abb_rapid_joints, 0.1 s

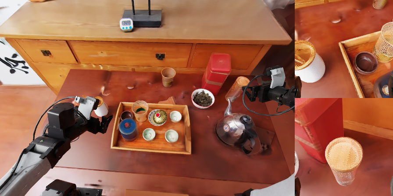R joints -27 102 73 -15 -38 -29, 463 -431 155, 79 29 -54, 34 -94 -1, 97. L joints -9 55 32 -12 10 4, 303 232 140, 77 -30 -57, -34 -94 4, 97. Camera 13 -1 698, 56 6 -83, 6 -100 -3
T_ROB_R: MoveAbsJ [-27.0,101.6,73.0,-14.7,-37.9,-29.5], vmax, fine, tool0;
T_ROB_R: g_MoveTo 97.0;
T_ROB_L: MoveAbsJ [-8.9,54.5,31.7,-12.3,10.2,4.2], vmax, fine, tool0;
T_ROB_L: g_MoveTo 97.4;

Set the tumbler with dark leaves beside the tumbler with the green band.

T_ROB_R: g_MoveTo 98.1;
T_ROB_L: MoveAbsJ [0.7,48.0,28.3,-15.8,18.8,11.3], vmax, fine, tool0;
T_ROB_L: g_MoveTo 98.2;
